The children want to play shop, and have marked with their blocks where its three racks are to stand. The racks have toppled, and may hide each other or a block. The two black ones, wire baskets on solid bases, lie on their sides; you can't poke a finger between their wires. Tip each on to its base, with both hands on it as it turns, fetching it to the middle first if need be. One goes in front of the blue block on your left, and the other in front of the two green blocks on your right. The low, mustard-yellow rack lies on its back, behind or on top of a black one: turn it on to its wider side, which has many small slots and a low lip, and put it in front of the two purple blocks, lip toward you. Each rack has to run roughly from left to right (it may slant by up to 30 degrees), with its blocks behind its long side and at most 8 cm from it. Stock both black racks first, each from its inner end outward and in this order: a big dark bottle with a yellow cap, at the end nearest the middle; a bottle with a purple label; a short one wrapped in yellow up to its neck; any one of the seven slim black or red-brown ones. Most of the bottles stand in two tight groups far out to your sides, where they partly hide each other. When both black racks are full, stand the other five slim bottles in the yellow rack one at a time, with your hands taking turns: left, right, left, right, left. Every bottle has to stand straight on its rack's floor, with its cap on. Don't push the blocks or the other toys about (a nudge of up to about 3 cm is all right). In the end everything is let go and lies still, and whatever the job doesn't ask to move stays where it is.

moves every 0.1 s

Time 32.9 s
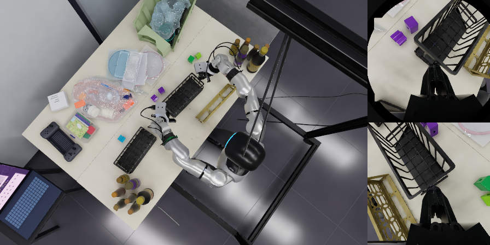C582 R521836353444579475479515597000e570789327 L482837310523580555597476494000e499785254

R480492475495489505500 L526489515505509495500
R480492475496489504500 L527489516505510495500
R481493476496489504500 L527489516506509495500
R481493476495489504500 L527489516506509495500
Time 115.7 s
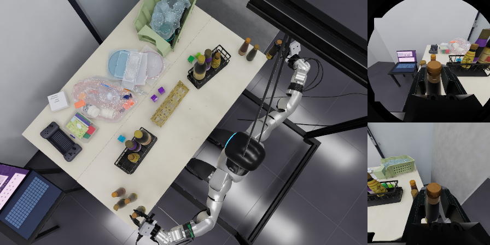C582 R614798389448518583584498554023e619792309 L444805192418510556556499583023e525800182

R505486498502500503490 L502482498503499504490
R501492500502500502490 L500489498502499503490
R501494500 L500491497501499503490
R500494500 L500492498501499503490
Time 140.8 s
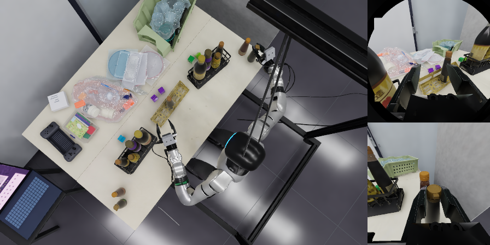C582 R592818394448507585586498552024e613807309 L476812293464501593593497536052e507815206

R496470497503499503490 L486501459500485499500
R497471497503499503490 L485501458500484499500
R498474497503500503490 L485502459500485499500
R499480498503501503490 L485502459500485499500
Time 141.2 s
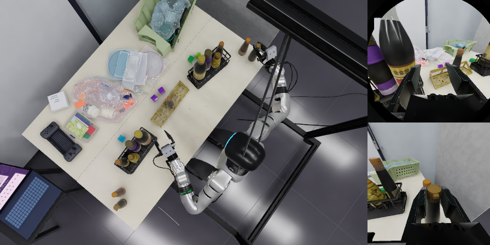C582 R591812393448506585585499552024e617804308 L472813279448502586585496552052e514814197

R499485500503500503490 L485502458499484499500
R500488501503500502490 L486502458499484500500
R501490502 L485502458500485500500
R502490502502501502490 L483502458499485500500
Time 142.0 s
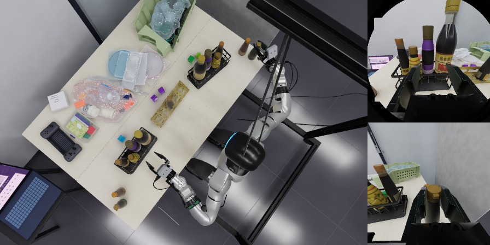C582 R591809393448503585585499552024e617803307 L461813251423501563563495577052e526809186

L478506457497486499500
L477507456497486499500
L478508455497486498500e511501497
L485508468498491498500e509502498
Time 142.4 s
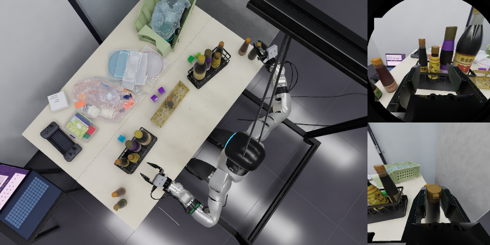C582 R591809393448503585585499552024e617803307 L454813239414500552552495585052e529809185

L485509467497491497500
L483510463496489497500
L480510455496486497500
L487509467497490498500
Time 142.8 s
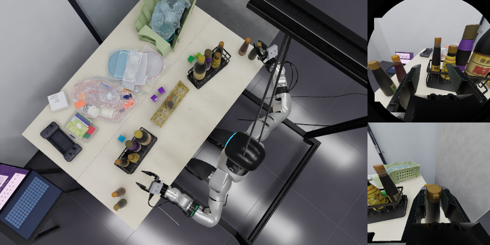C582 R591809393448503585585500552024e617803307 L449814229409501542542496591052e530809185

L486509466497490498500
L484508462497489498500
L480508455497486498500
L487506467497490498500
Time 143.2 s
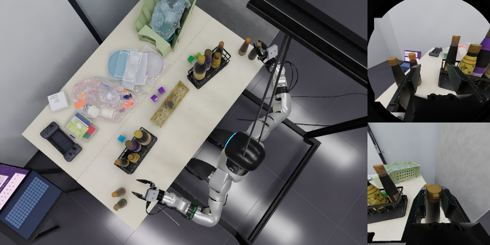C582 R591809393448503585585500552024e617803307 L444815218405502531531496595052e530809185

L487505467497490498500
L485505463497489498500
L482506457497487498500
L487506466497491498500
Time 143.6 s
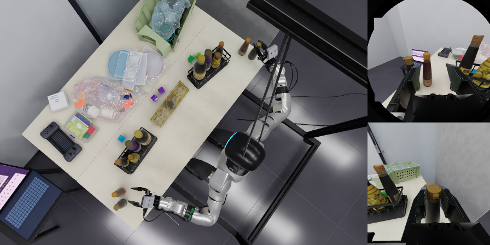C582 R591809393448503585585500552024e617803307 L438816208402502521521496598052e528810186

L488505470497492498500
L488505473497492498500
L488505473497492498500
L491506476497493498500
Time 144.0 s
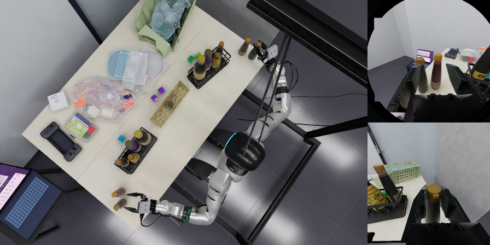C582 R591809393448503585585500552023e617803307 L434816202401502513513496599052e525810187

L493506479497495498500
L494505482497496498500
L496504486497497498500
L496505488497497498500
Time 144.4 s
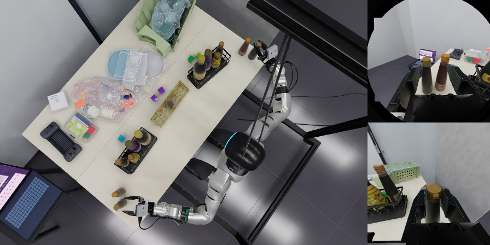C582 R591809393448503585585500552023e617803307 L432817198401503510510495599052e523810187

L496505489496497498500
L495505488496497498500
L494505488496497498500
L496504489496498498500
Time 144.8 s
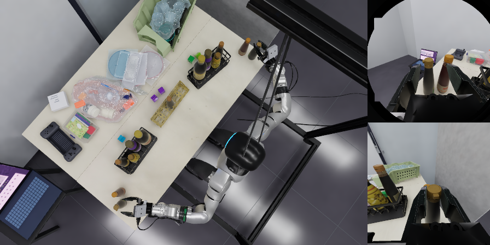C582 R591809393448503585585500552023e617803307 L430817197400503508508495600052e522810188

L499504491496498498500
L501504492496499498500
L502504493497499498500
L502503493497499498500
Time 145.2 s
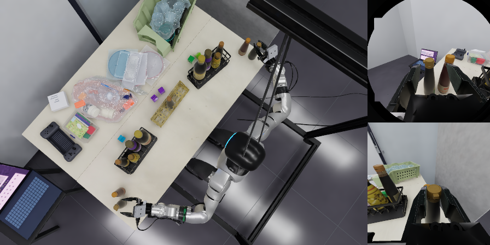C582 R591809393448503585585500552023e617803307 L429818196400503508508496600052e521810188

L501503493497498498500
L501502494
L500501496
L500501497
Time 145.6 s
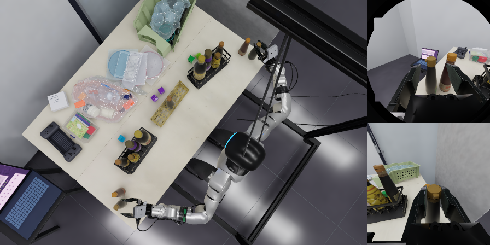C582 R591809393448503585585500552023e617803307 L430818195400505507507498600052e522809188

L500501498
hold
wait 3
R494500495500499500490
R489500491500497500490
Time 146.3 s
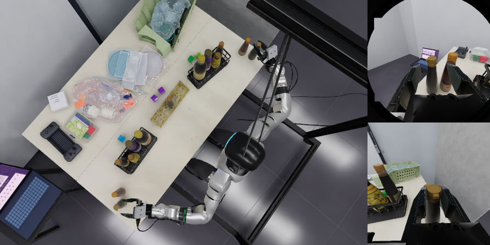C582 R590809392448504585585499553023e618804307 L430818195400505507507498600052e522809188

R478500482500495500490
R472500476500494501490
R471500475500493501490
R470498475501493501490
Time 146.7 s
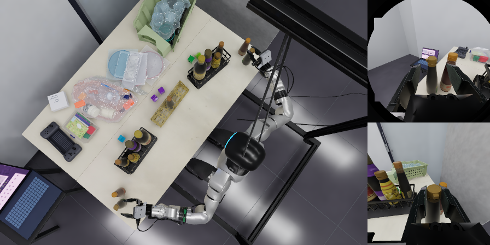C582 R581810385442504581581499559023e620805303 L430818195400505507507498600052e522809188

R470498474501493501490
R468501471500492500490
R478501480500495500490
R478502480499495500490
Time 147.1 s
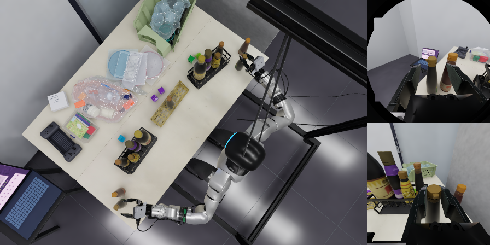C582 R572809377435502576576499565023e622805299 L430818195400505507507498600052e522809188

R476503477499495500490
R470504471499493499490
R468504470500492499490
R468504470500493499490
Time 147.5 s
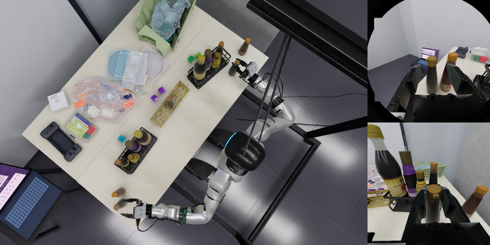C582 R562809368429502571571499571023e622806298 L430818195400505507507498600052e522809188

R468504470500493499490
R468503470500493499490
R468503470500492500490
R469504470499493500490
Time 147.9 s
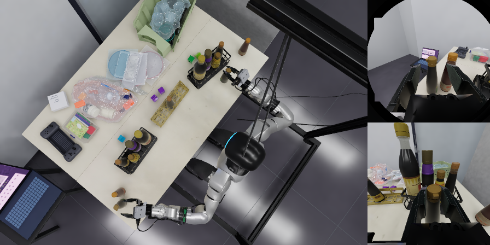C582 R550809358423502564564499577023e621808298 L430818195400505507507498600052e522809188

R468504470499493500490
R468504470500492499490
R468504470500492499490
R466504472500491499490
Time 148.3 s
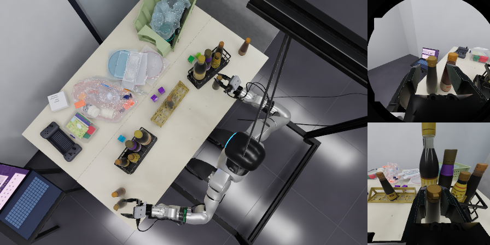C582 R539809349418502557557499582023e618810301 L430818195400505507507498600052e522809188

R464503474500490499490
R467504478500490498490
R465505482499488498490
R462504486499486498490
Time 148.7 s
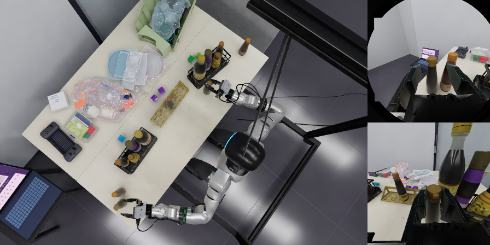C582 R526808342411501545545498589023e611812307 L430818195400505507507498600052e522809188

R465504490499487498490
R465506490498486497490
R463506490498485498490
R464504491499486498490
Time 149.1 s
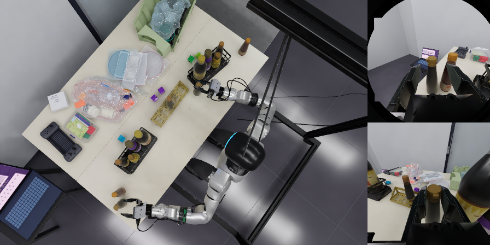C582 R513808339404502529529498596023e601813314 L430818195400505507507498600052e522809188

R464505491499486498490
R462505490499485498490
R464503491499486499490
R463504491499486498490
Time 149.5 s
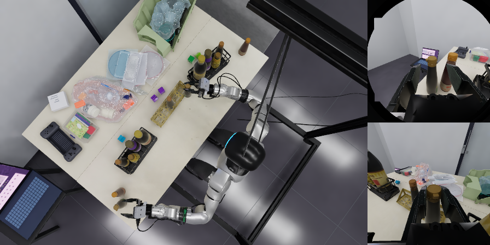C582 R500808336401503512512499599023e590813319 L430818195400505507507498600052e522809188

R463504491500486498490
R466503491500487499490
R473509494500490499490
R478511495500493500490
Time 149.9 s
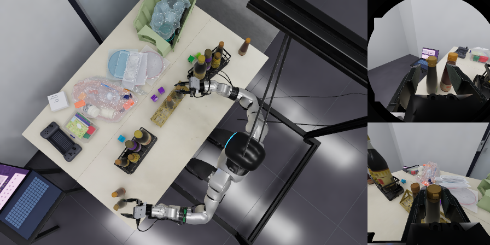C582 R489810334400505498498500600023e579812320 L430818195400505507507498600052e522809188

R482509496501494500490
R488508495501496501490
R492506495501497501490
R494504494501498502490
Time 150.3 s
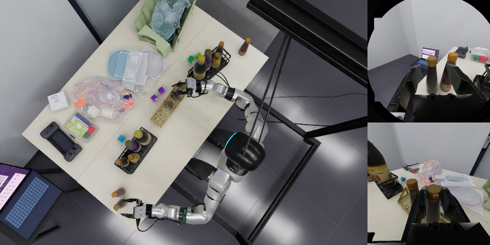C582 R487815334400506496496500600023e576813319 L430818195400505507507498600052e522809188

R495504494
R495503494
R495503493
R495503493
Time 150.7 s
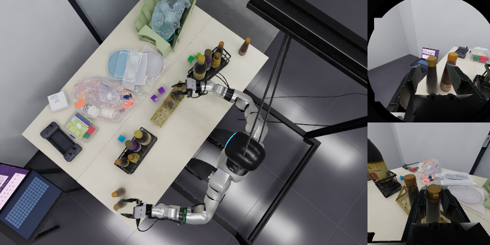C582 R487818335400506496496499600023e575814318 L430818195400505507507498600052e522809188

R495500493501497502490
R495498493
R495498493
R495497492
